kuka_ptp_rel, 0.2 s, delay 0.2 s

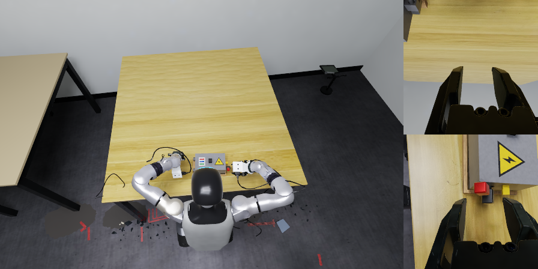R joints -88 -100 98 -16 44 -14 37, 251 -150 105, 28 64 -72, 94 -3 34, 40. L joints -108 75 -100 -18 44 -12 -48, 350 147 115, 67 -1 -74, 0 100 -2, 34. Camera -199 20 1181, 53 -1 -85, -3 -100 -1

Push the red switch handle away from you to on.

R: GRIP(40.0)
L: PTP_REL {A1 1.01, A2 0.25, A3 -0.56, A4 1.55, A5 1.51, A6 -0.10, A7 2.99}
L: GRIP(34.0)
